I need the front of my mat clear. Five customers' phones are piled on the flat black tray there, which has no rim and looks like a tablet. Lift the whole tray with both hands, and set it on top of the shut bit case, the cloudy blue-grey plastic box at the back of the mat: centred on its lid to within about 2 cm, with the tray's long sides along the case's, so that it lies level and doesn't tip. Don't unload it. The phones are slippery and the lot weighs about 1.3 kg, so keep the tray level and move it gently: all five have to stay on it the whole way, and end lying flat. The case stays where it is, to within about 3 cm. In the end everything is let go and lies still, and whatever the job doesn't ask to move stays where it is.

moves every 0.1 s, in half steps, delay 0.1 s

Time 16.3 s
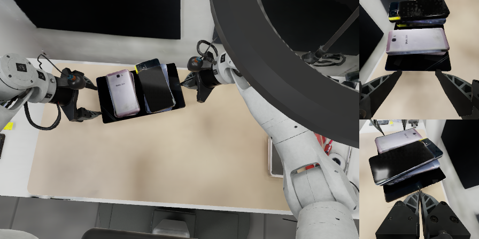C573 R498692338439579511519500598000e567640256 L440691324549586513525500403083e379618243

R444480499499486508506e486484527 L529480510503498488500
R446480497501488508506e490484525 L531478509503500488500
R447482492501488510506 L531482509503500488500
R449486490499488510506 L533484509503502488500
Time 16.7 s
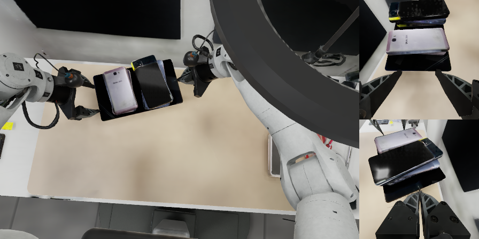C573 R496693341439579510516500599000e565637261 L438692325549586514528500404083e379618243

R449486492499488510506 L533486509503502490500
R449486492499490510506 L533484509503502490500
R449484490499490510506 L535484509503502490500
R449484490499490510506 L535486509503502488500
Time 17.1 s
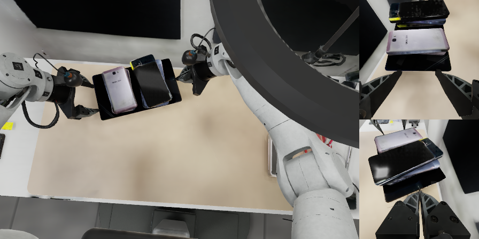C573 R495694342439579509515500599000e563636262 L437693326549586515529500404083e379619243

R449482490501490510506 L535484509505502488500
R449482490501490510506 L535484509505502490500
R451482488499488508506e487490515 L535482507505502490500
R451482488499488508506e487490515 L535484507503502490500
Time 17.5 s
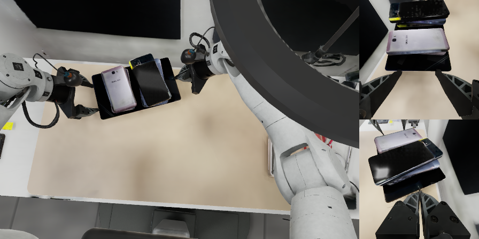C573 R495695344439578509514500599000e562636264 L436694327549586516530500405083e380619243

R449482488499490510506 L535484507503502488500
R451480488501492510506 L535482507503502488500
R453480486501492510506 L535482507505502490500
R453482486499490510506 L535484507505504490500
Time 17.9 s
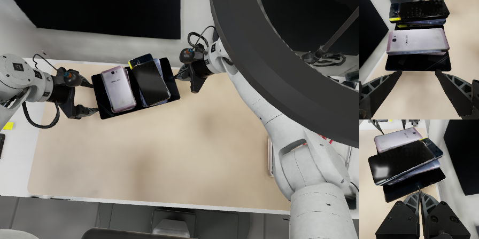C573 R494696345439579508513500599000e561634265 L436695327549586516531500405083e380620243

R455484486499490510506 L535486505503504490500
R457486486499492510506 L535488505503504490500
R457486488501492510506 L535488505503504490500
R457488488501492508506 L535488507503502490500
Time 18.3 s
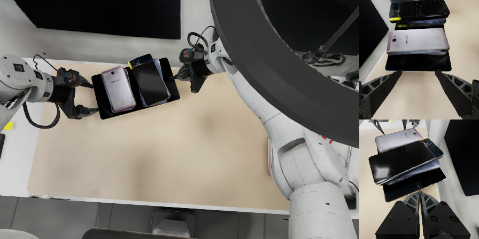C573 R494696345439579507512500599000e560634266 L436696327549586516531500405083e380620243

R459488487499494508506 L533486507503502490500
R459486485499494508506 L533484507505504490500
R459484485499492508506 L533482507505504490500
R459484485501492508506 L533482507503502492500
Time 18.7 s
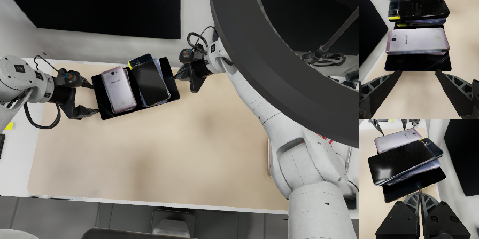C573 R493697345439579507512500599000e560634266 L436696327549586516531500405083e380621244

R459484485501492508506 L533482505503502492500
R459484485501492508506 L533480507503502492500
R461484485499492508506 L533480507505504490500
R460484483499492508506 L533480507505504490500
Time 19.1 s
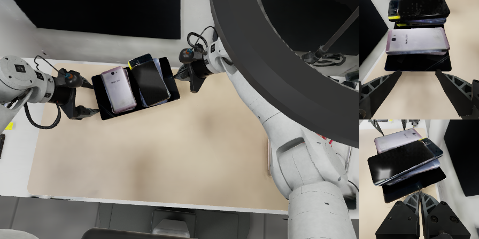C573 R493697345439579507512500599000e560634266 L436697327549586516531500405083e380621244

R461484485499494508506 L533480507505504490500
R461484485501494508506 L533480505503502492500
R459484485501492508506 L533480505503502492500
R460482483499492508506 L533480507505504490500
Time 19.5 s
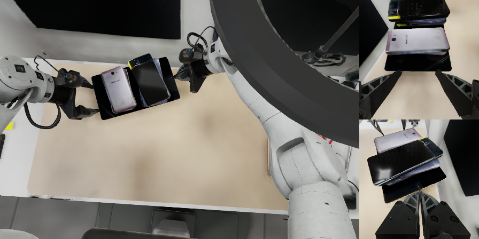C573 R493697345439579507512500599000e560634266 L436697327549586516531500405083e380621244

R460482483499492508506 L533480507505504490500
R460482483499492508506 L533480507503504490500
R460482483499492508506 L533480505503502492500
R461482485501492508506 L533480505505502492500
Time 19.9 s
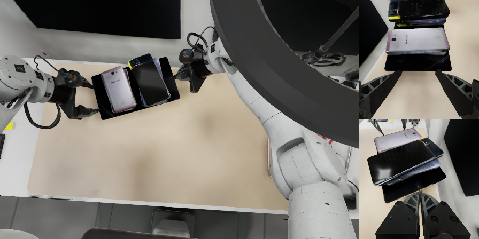C573 R493697345439579507512500599000e560634266 L436696327549586516531500405083e380621244

R461482485501492508506 L533480505505504490500
R461484485499492508506 L533478507503504490500
R461484485499492508506 L533478507503504490500
R461482485499492508506 L533480507503504490500
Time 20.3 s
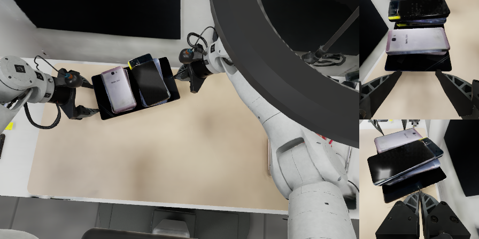C573 R493697345438579507512500599000e560634266 L436696327549586516531500405083e380621244

R461482485501492508506 L533482505503502490500
R461482485501494508506 L533482505505502492500
R461482485501494508506 L535480505505502492500
R460482483499492508506 L535478505503504490500
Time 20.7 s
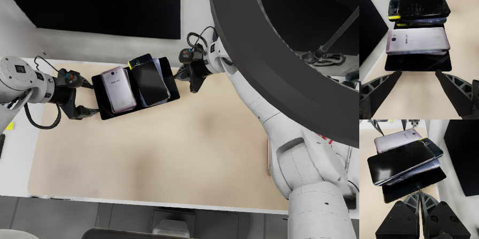C573 R493697345439579508512500599000e560634266 L436697327549586516531500405083e380621244

R460482483499492508506 L533478507503504490500
R461482485499492508506 L533478507503504490500
R461482485501492508506 L533480507505504490500
R461482485501492508506 L533480507505504490500
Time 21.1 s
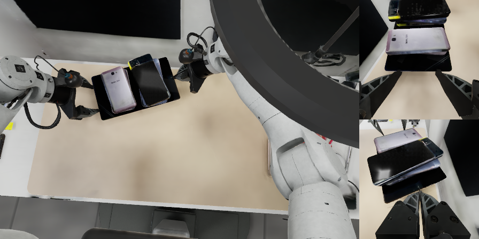C573 R493697345439579507512500599000e560634266 L436697327549586516531500405083e380621244

R461482485501492508506 L535480507505504490500
R461482485501492508506 L535480505503502490500
R461482485501492508506 L533480505503502492500
R467486489501494508506 L529484506503502492500
R475488490499494506506 L522486504503504494500
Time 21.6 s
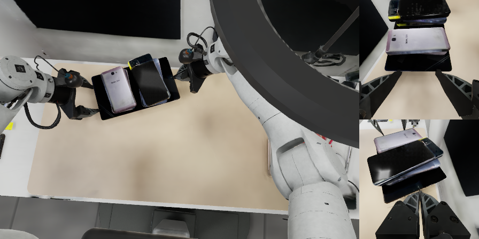C573 R493697345439579508512500599000e560634266 L436697327549586516531500405083e380621244

R483492493498496504506 L516490503503502494500
R492494497500498502506 L508494501502502496500
R498498500500498502506 L502498500
R506500503500500500506 L496500500500500500500
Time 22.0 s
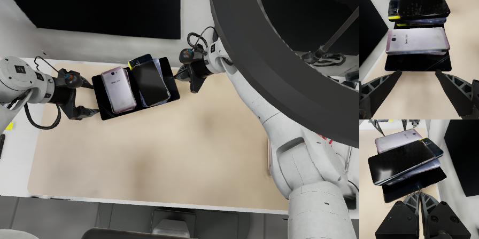C573 R493697345438578507512500599001e560634266 L436697327549585516531500405083e380621243

R514498505500500500505 L488498497
R521494508 L479494494
R527476508 L475476490
R529458508 L473460486
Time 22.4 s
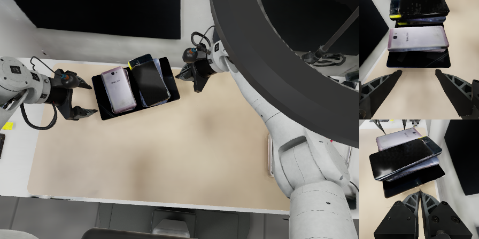C573 R496697345438578506511501599002e560633266 L434696327549585516531500405083e380620243

R529430506 L472436482
R528412500 L472420476
R516440503 L481450486
R504478504e514488501 L489490493
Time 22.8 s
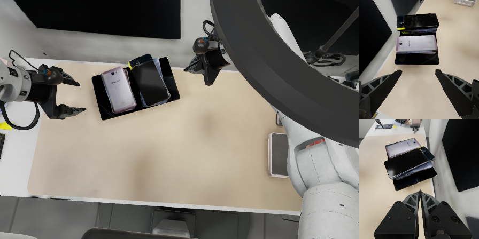C573 R502684346438578506512501599002e567630266 L429683324550585517531501405083e374608239

Re508494501 L499504494
hold
R498496500
R498496500
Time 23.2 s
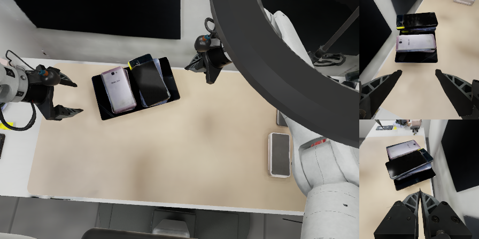C573 R503683346438578506511501599002e569629266 L428683323549586516531500405083e373606239

hold
hold
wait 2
R500500500500500500540
R500500500500500500540
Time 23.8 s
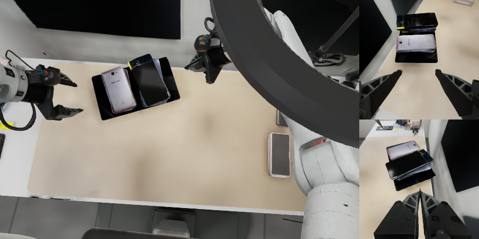C573 R503683346438578507511500599009e569629266 L428682323549585516531500405083e373606239

R500500500500500500540
R500500500500500500540
R500500500500500500535
R500500500500500500519
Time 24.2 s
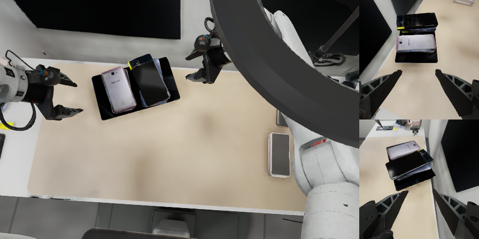C573 R503683346438578507511500599070e569629266 L428682323549585516531500405083e373606239

R500500500500500500506
hold
hold
hold
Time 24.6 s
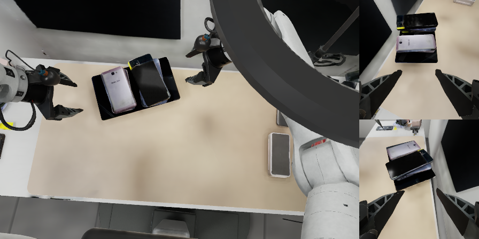C573 R503683346438578507511500599081e569629266 L428682323549585516531500405083e373606239

hold
hold
hold
hold
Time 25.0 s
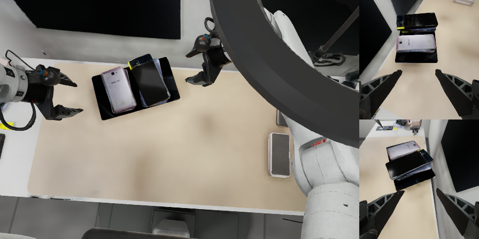C573 R503683346438578507511500599081e569629266 L428682323549585516531500405083e373606239

hold
hold
hold
hold
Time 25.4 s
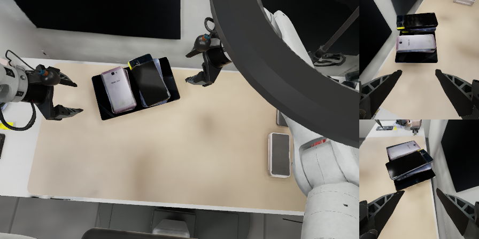C573 R503683346438578507511500599081e569629266 L428682323549585516531500405083e373606239

hold
hold
hold
hold
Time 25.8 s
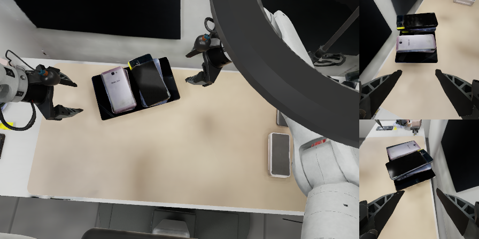C573 R503683346438578507511500599081e569629266 L428682323549585516531500405083e373606239

done
